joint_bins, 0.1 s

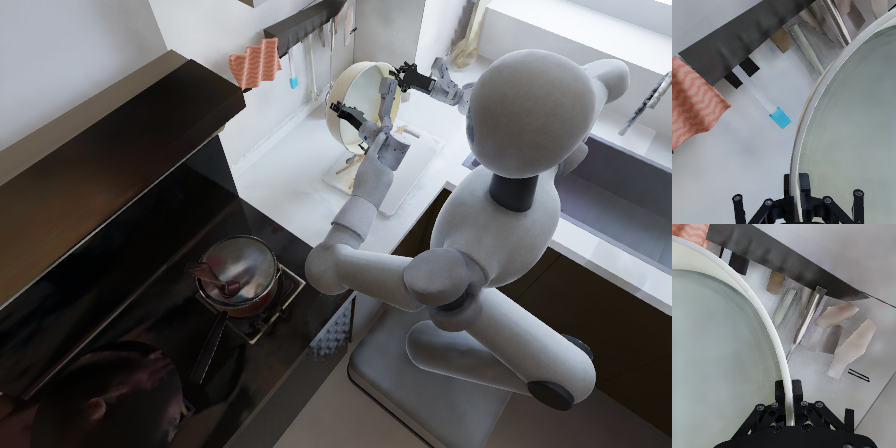R joints 19 88 -53 -99 49 -37 -19, 520 -391 281, 96 26 13, 18 -88 45, 6. L joints -57 2 76 -92 -44 42 53, 545 -158 290, 94 -32 -13, -34 -78 -53, 4. Camera -33 571 1105, 34 -42 -84, -77 -63 0

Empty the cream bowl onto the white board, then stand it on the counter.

130 133 131 116 141 146 134 0 128 131 117 123 114 143 125 0
